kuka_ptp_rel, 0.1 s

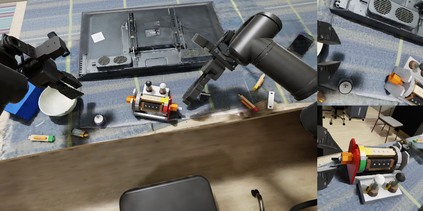R joints -76 -41 72 -76 -43 69 86, 441 -126 86, -42 65 -63, 66 -25 -70, 38. L joints -80 54 -69 -87 7 44 -87, 533 273 121, 5 -29 -95, -98 -19 1, 35. Camera 184 30 691, 38 -7 -92, -17 -98 0

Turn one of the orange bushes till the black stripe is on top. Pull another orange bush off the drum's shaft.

R: GRIP(39.6)
L: PTP_REL {A1 -0.38, A2 -2.97, A3 -1.19, A4 0.35, A5 -0.60, A6 -2.19, A7 -1.21}
L: GRIP(36.3)
